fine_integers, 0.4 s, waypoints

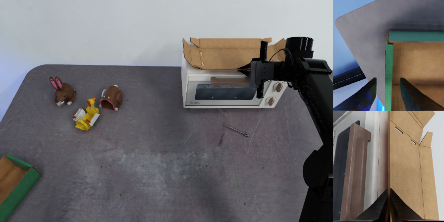R 579 -261 223, 63 58 -52, 64 0 77, 2. L 143 539 85, -1 -1 -100, 92 -39 0, 30. Camera 3 -5 739, 62 -1 -79, -1 -100 1
57914,-26132,22257,15356,20821,14317,248,14251,53871,8470,26137,17344,-161,3030

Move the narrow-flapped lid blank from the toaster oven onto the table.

57904,-26140,22254,15368,20811,14314,0,14155,53787,9751,26131,17298,-240,3118
